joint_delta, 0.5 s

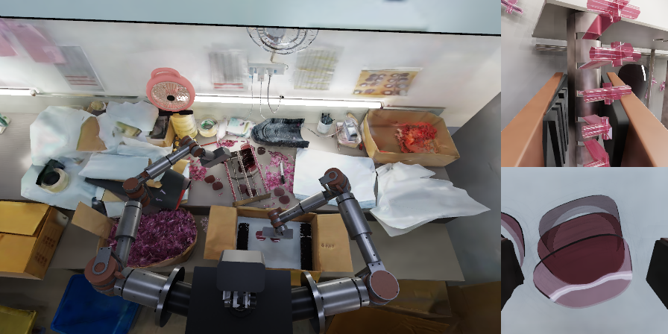R joints -3 90 -32 -95 71 62 119, 311 -157 67, 20 -1 -98, -4 -100 0, 72. L joints 10 72 -7 -50 100 -55 115, 677 138 207, 39 -35 -85, 27 -84 47, 17. Camera -94 -12 1430, 52 0 -86, 4 -100 2

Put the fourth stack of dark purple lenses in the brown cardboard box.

R531492514478524511497500 L500500500500500500500497
